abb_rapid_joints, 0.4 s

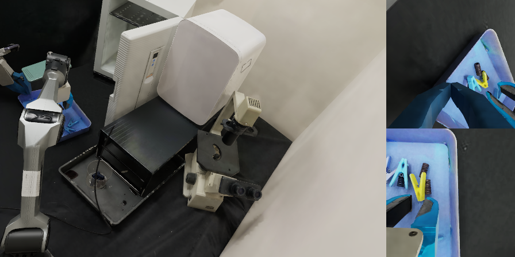R joints 49 133 -126 3 64 104, 384 144 36, 19 27 -95, 97 -21 13, 23. L joints 29 87 -48 -43 55 146, 329 276 47, 46 -37 -81, 53 -61 59, 0. Camera -109 -565 900, 71 23 -67, 57 -75 35
T_ROB_R: MoveAbsJ [49.4,133.4,-126.4,2.6,63.7,103.9], vmax, fine, tool0;
T_ROB_R: g_MoveTo 23.4;
T_ROB_L: MoveAbsJ [29.2,87.0,-47.9,-43.1,54.6,145.8], vmax, fine, tool0;
T_ROB_L: g_MoveTo 0.0;

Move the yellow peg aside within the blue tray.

T_ROB_R: MoveAbsJ [49.4,132.7,-118.1,2.6,56.3,103.7], vmax, fine, tool0;
T_ROB_R: g_MoveTo 22.8;
T_ROB_L: MoveAbsJ [28.9,86.8,-47.7,-42.0,53.9,145.2], vmax, fine, tool0;
